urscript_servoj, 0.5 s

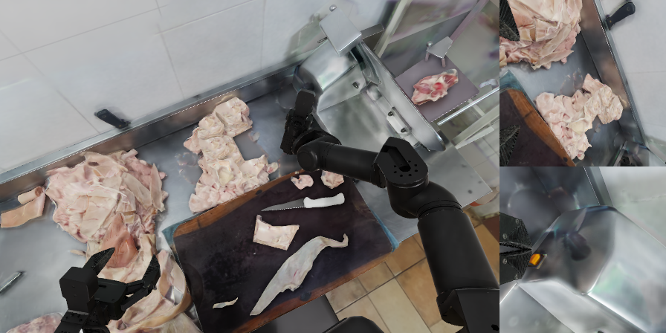R joints -70 -31 103 -58 -118 -21 -60, 680 -404 75, 59 -61 -53, -71 -70 0, 0. L joints -74 100 -79 -140 88 29 6, 419 237 246, 64 -45 -62, -57 -82 0, 95. Camera 227 33 964, 34 -16 -93, -43 -90 0
servoj([-1.2242, -0.5480, 1.7920, -1.0064, -2.0652, -0.3634, -1.0516]) # right
rq_move(255) # right
servoj([-1.2950, 1.7502, -1.3870, -2.4383, 1.5441, 0.5062, 0.1082]) # left
rq_move(0) # left

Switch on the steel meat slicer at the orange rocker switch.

servoj([-1.2182, -0.5153, 1.7804, -0.9353, -2.0869, -0.3557, -1.0414]) # right
